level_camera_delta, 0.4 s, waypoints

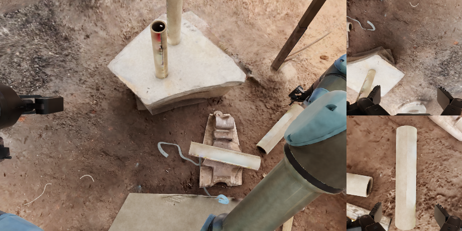R 512 926 407, -2 100 -3, -70 0 71, 83. L -283 474 231, 1 87 50, -100 -1 3, 88. Camera 907, 0 92 38, 100 0 0

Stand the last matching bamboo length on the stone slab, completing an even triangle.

R470645470477500524499
